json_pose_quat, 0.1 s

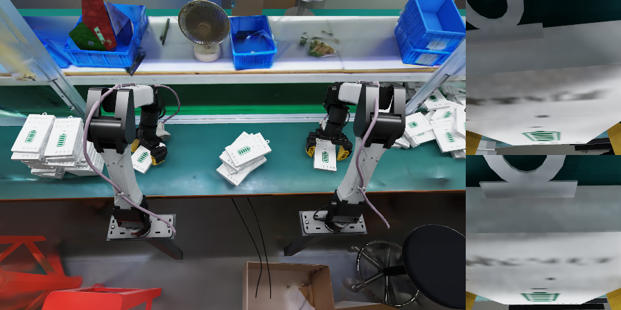R 243 -329 14, -50 9 -86, -18 -98 1, 94. L 255 332 15, -43 28 -86, -57 -82 1, 93. Camera -194 40 843, 47 -3 -88, -3 -100 2
{"right": {"position": [0.243, -0.329, 0.014], "rotation": [0.020, -0.960, 0.090, 0.264], "gripper": 0.094}, "left": {"position": [0.255, 0.332, 0.015], "rotation": [0.072, -0.920, 0.288, 0.256], "gripper": 0.093}}

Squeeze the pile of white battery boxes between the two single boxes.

{"right": {"position": [0.246, -0.330, 0.015], "rotation": [0.021, -0.961, 0.090, 0.261], "gripper": 0.060}, "left": {"position": [0.256, 0.331, 0.015], "rotation": [0.073, -0.921, 0.287, 0.253], "gripper": 0.060}}
